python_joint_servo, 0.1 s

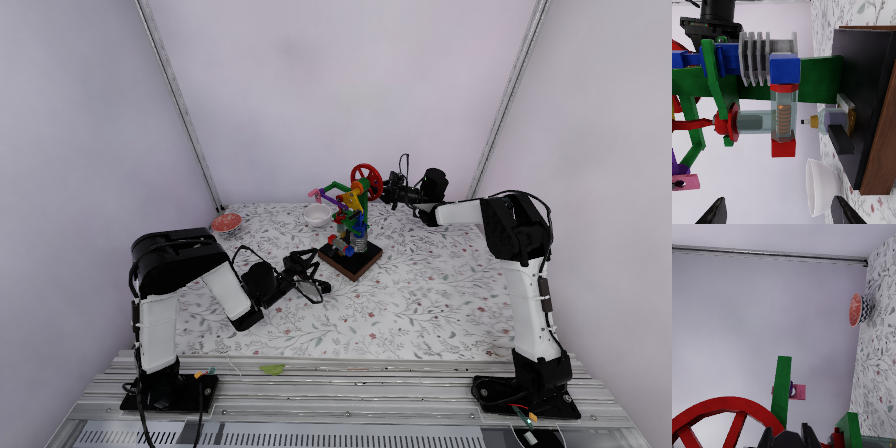R joints 19 131 91 48 -58 95, 514 -98 252, 27 96 9, 7 8 -99, 15. L joints -47 116 28 86 -6 90, 317 84 128, 75 -66 -1, 0 1 -100, 57. Camera -176 4 666, 77 2 -64, 1 -100 -2
right.servo_j([0.334, 2.280, 1.581, 0.841, -1.011, 1.659])
right.gripper.move(0.015)
left.servo_j([-0.813, 2.022, 0.487, 1.504, -0.103, 1.575])
left.gripper.move(0.057)

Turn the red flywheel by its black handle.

right.servo_j([0.301, 2.194, 1.429, 0.915, -1.054, 1.660])
right.gripper.move(0.000)
left.gripper.move(0.058)
